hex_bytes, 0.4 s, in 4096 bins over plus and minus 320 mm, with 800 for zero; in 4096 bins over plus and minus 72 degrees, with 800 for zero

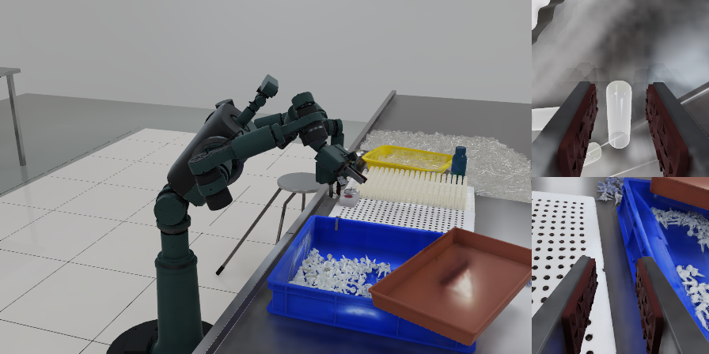R 298 626 1692, 72 49 -50, -48 -18 -86, 19. L 259 800 2020, 2 98 20, -89 11 -44, 23. Base. Camera 826, 0 34 94, 100 0 0

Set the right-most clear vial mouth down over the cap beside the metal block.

800800800800800800C847FF7FE848800800800E56800800800
